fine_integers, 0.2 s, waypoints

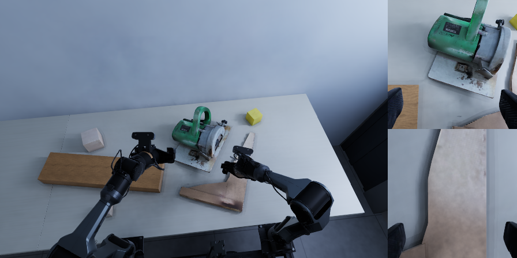R 267 -192 84, 28 -12 -95, -37 -93 1, 98. L 301 130 278, 62 -34 -71, -24 -94 24, 99. Camera -125 32 1053, 55 -4 -83, -9 -100 -2
26665,-19187,8364,29914,-5639,4568,9829,30072,12964,27762,26403,-2012,9884,9932

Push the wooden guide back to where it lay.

27506,-19702,5272,29969,-5705,4668,9977,30070,12961,27763,26419,-2017,9895,9977
